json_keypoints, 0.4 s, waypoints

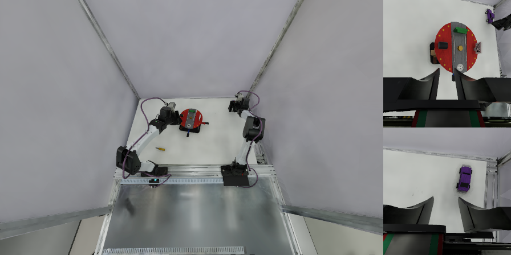R 554 -371 85, 84 15 -53, 14 -99 -5, 67. L 349 112 200, 68 -40 -61, -21 -91 36, 37. Camera -146 2 970, 49 1 -87, -1 -100 -2
{"right": {"points": [453.9, -388.3, 148.7, 548.0, -327.9, 87.3, 560.2, -413.8, 82.9]}, "left": {"points": [266.6, 160.5, 273.6, 342.6, 86.3, 210.7, 354.8, 138.4, 190.2]}}

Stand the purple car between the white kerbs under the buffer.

{"right": {"points": [480.2, -404.6, 133.8, 582.8, -357.9, 73.9, 584.3, -444.8, 71.8]}, "left": {"points": [275.7, 228.6, 228.5, 335.5, 126.4, 193.3, 363.6, 168.9, 165.6]}}
